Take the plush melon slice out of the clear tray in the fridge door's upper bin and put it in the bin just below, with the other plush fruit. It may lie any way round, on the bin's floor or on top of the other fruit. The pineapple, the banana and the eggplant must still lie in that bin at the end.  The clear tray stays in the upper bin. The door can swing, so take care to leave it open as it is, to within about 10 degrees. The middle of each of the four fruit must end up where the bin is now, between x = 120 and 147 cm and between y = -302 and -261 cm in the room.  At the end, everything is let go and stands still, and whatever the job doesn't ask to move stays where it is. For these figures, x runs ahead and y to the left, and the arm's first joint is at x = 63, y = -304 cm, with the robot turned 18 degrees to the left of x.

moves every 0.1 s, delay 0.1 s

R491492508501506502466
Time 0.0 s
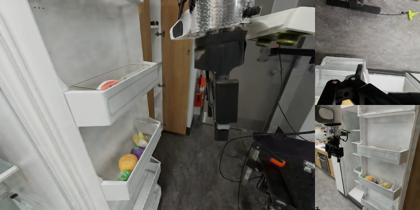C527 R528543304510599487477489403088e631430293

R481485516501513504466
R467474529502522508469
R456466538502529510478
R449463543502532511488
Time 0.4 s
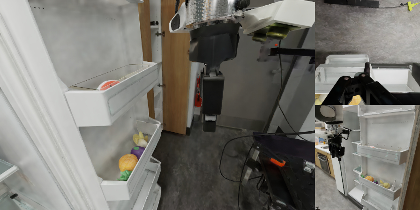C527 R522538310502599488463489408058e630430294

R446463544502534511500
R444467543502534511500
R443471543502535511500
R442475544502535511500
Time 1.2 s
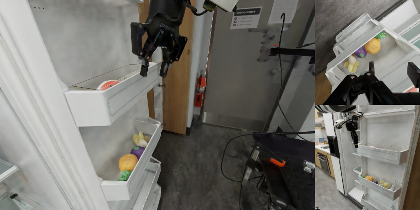C527 R492520336473596502417478450055e620431298

R437490548502534511500
R442495543502531510500
R447498539501527509500
R462499526501518506500
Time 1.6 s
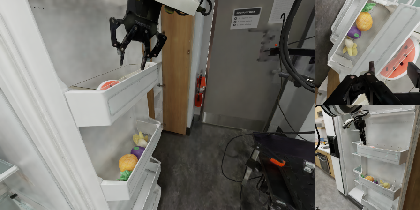C527 R478518348466593514408469477055e611433301

R475499516500511503500
R485497509500506502500
R491495506501504501500
R494495505
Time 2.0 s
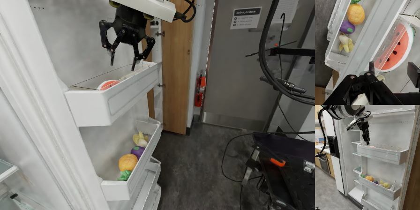C527 R473519351465592516407467484055e606434304

R495496504
R496498503
R497500503
R499501502
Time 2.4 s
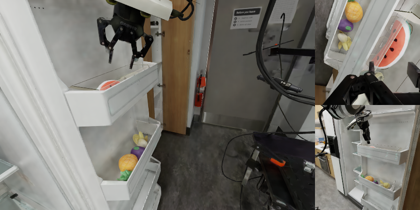C527 R471518352464592518407467486055e605435304

hold
hold
hold
hold
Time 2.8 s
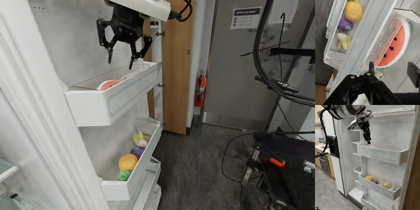C527 R471518353465592518407467486055e604435305

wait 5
R494501502498502500500
R487503505497504500500
R474506509495507500500
R464510512494509500500
R460516513493509500500
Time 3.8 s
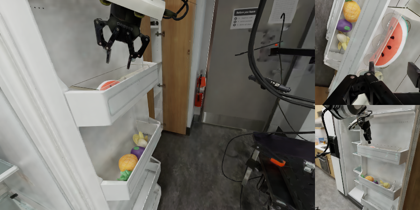C527 R468518354466592517406466492055e601437306

R459520513493509500500
R468525509495506500500
R477527505496504500500
R485525502498501500500
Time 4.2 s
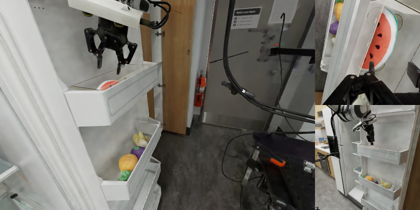C527 R459525358468593516406467500055e592441310

R488521500499499500500
R488516500504495499500
R486512500509491498500
R486510499514488496500
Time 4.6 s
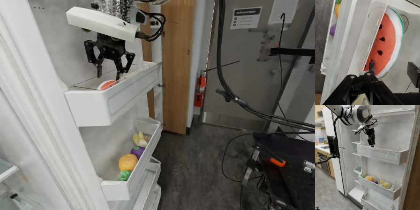C527 R458531358470594517405470497055e588444311

R486509498517486494500
R488508499519485492500
R490508499520486490500
R492508500519487489500
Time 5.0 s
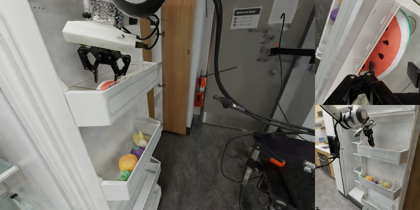C527 R456533358474592530404480479055e585446310

R493508500519487488500
R494508501518488487500
R494509501518488487500
R492510501514490490500
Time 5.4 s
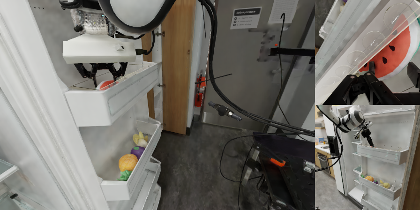C527 R455535358482587546406499465055e581448307

R492511500510492492500
R493509500505495495500
R495507500503496496500
R496504500502497497500
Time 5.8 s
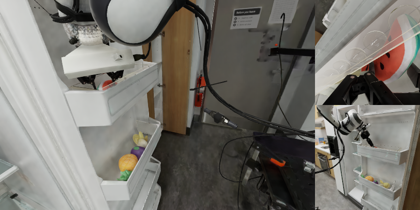C527 R454537359484585550408505462055e579450306

R496503499501497498500
R496502497501497498500
R497502497501497498500
R497502497501497498500
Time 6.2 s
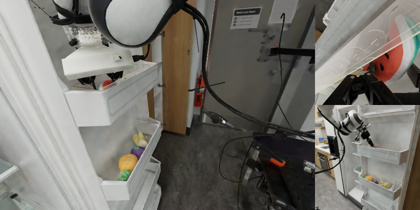C527 R454537359484585551408506461055e578450306

R498502498
R499502499
hold
hold
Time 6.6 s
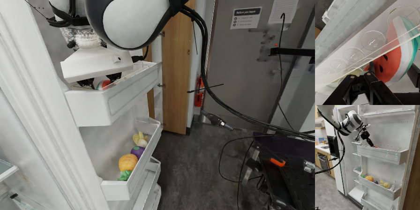C527 R453537358484584551409507459055e577451305

hold
hold
hold
R501500499499500500460
R501500499499500500460
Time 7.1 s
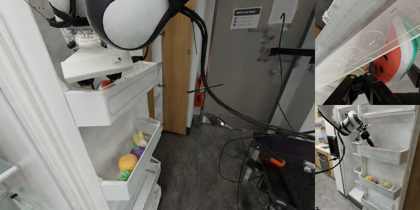C527 R453537358484584551409507459052e577451305

R501500499499500500460
R501500499499500500460
R501500500500500500460
R501500500500500500460
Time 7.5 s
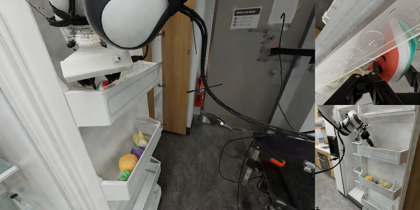C527 R453537358484585551409507459044e578451306

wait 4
R501492500499500502490
R502483500498500505490
R502471499496500508490
R503461498495500511490
R506454497493500514490
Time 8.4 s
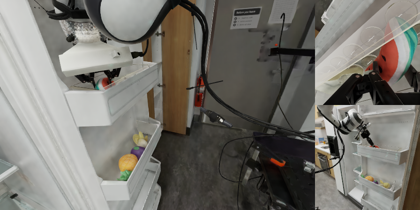C527 R452530359480585549408501461044e581448306

R509451495491499515490
R512454493490499515490
R513458492489499514490
R512472492492499510490
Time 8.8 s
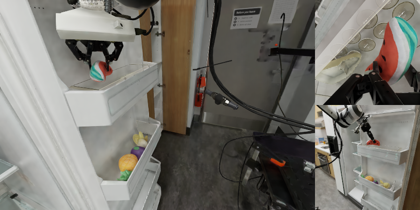C527 R453518359470586542408487463043e587444306

R509485493496498507490
R506495494498498504490
R503501494499498503490
R502501496499499503490
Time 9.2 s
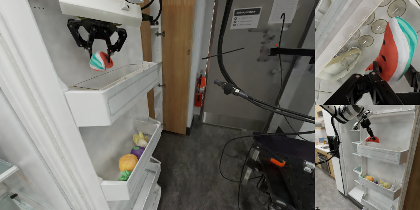C527 R455515358468586539409483463043e591441306

R501499497499499503490
R502498498
R503497498
R502498499
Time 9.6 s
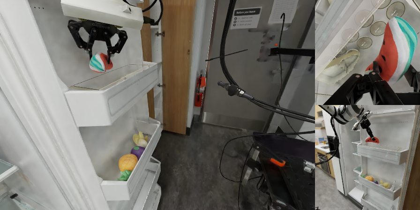C527 R456514357465586538410480462043e592440306

R501499499
hold
hold
hold
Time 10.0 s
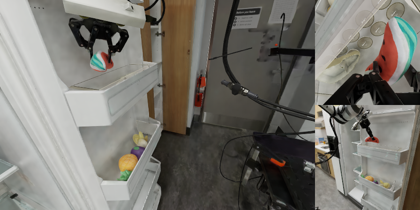C527 R456514357465586538410480462043e594439305

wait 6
R505499499
R511497496498500500490
R528493491496499500490
R544488486494498500490
R566485479491497500490
R583484473489496500490
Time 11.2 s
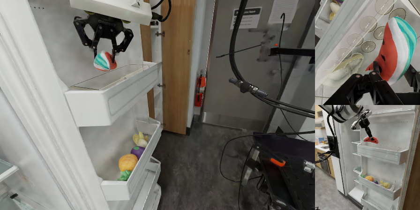C527 R463513354465588532410477464043e601437304

R595496469488495500490
R601508468487495500490
R586537473489495500490
R569560481491496500490
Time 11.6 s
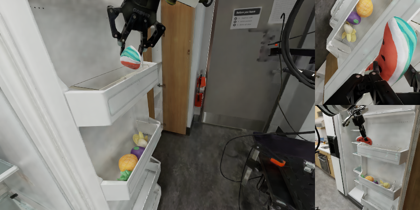C527 R489516345464592518411472465043e618431299

R539579491494497500490
R515589498497497499490
R496592504
R484593507500498500490
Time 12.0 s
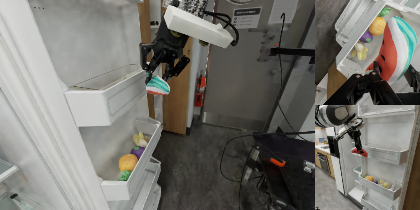C527 R496541344464593513411471465042e617432300

R479594510500499502490
R479595511501500504490
R484594510503501508490
R488592508504502512490
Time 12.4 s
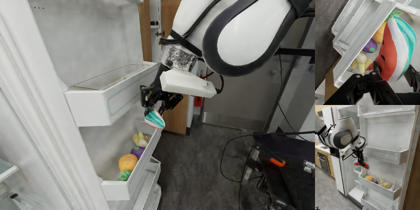C527 R492568347459590515412465467042e597439307

R485583508505503516490
R479574510505504519490
R458554517505504519490
R438538523504504518490
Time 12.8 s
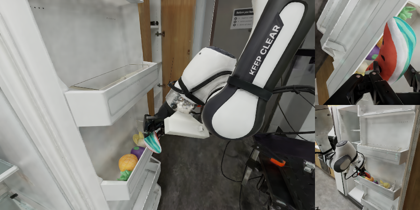C527 R490586349446582521417453468042e580451314

R420525527502504516490
R412518528501504515490
R415520527500504513490
R421526525500504512490
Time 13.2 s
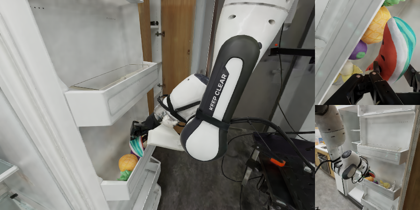C527 R470592356436573525423443470042e568466320

R431535520499503509490
R440542517499503507490
R452545513499501502490
R460546509499500498490
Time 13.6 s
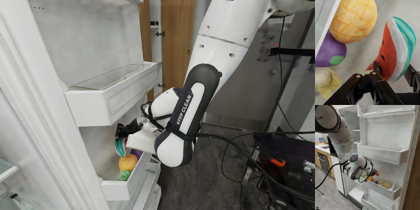C527 R455601362432569527426438473042e561480323

R470543505499498493490
R477538502499497490490
R484531499500496489490
R489526498501496489490
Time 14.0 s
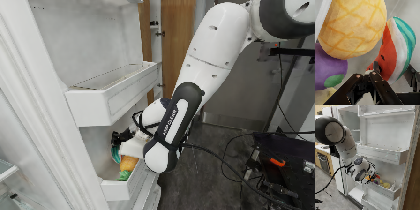C527 R450612364438575524422443475042e557490324

R492519497501496491490
R493513497502496494490
R494509497502497496490
R495507498502497496490
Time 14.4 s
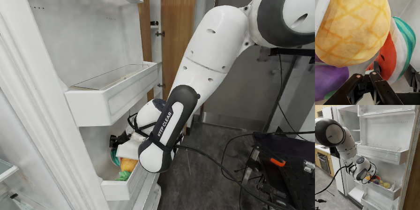C527 R449614364440577523420446474042e556492323

R495507498502497496490
R495506498502497497490
R495505498501498498490
R496504498
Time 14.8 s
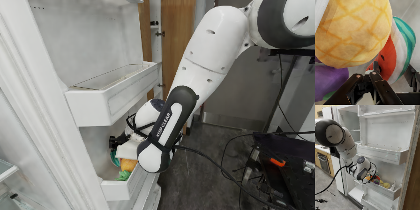C527 R448616363442578523419448472042e556493322

R498503500
hold
hold
hold
